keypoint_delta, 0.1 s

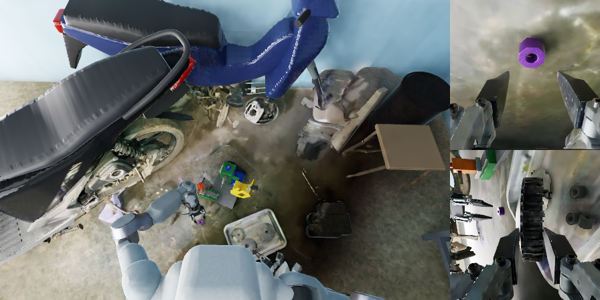R 173 1463 103, -64 47 60, 41 88 -25, 24. L -130 1508 276, 17 93 -33, 90 0 44, 46. Camera 1557, 1 90 44, 100 -1 0

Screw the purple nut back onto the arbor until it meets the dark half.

R500500500509517495493483505 L501506499501501500492500499
